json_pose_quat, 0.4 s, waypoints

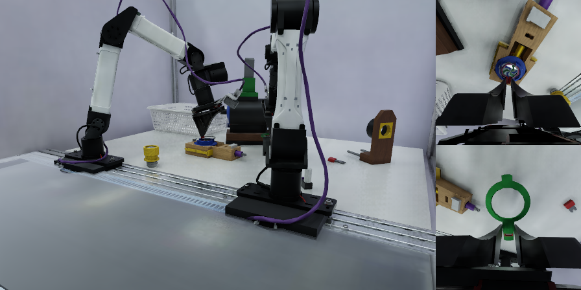R 307 -167 90, 23 12 -97, 47 -88 0, 28. L 285 85 77, 12 -26 -96, -94 -33 -3, 11. Camera -598 -497 284, 83 50 -23, 51 -86 0
{"right": {"position": [0.307, -0.167, 0.090], "rotation": [0.032, -0.961, -0.242, -0.127], "gripper": 0.028}, "left": {"position": [0.285, 0.085, 0.077], "rotation": [0.071, 0.804, -0.576, 0.128], "gripper": 0.011}}

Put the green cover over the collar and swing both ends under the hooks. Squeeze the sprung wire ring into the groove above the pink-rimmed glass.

{"right": {"gripper": 0.000}, "left": {"position": [0.280, 0.090, 0.066], "rotation": [0.077, 0.809, -0.574, 0.102], "gripper": 0.000}}
